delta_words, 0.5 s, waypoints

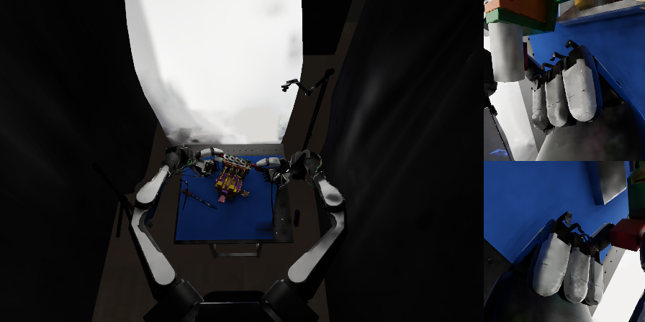R 77 1126 670, -82 1 58, 3 -100 5, 24, tips 47 99 66, 49 48 71, 27 75 4, 40 74 -11, 54 71 -26. L -95 1125 733, 58 6 81, -1 100 -7, 25, tips 30 -100 71, 28 -51 74, 13 -73 13, 26 -76 -3, 41 -77 -14. Camera 1206, 0 85 53, 100 0 0

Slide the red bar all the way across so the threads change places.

R right 0 tipaway 0 close 24 L left 3 away 1 tipaway 0 close 25m500500500
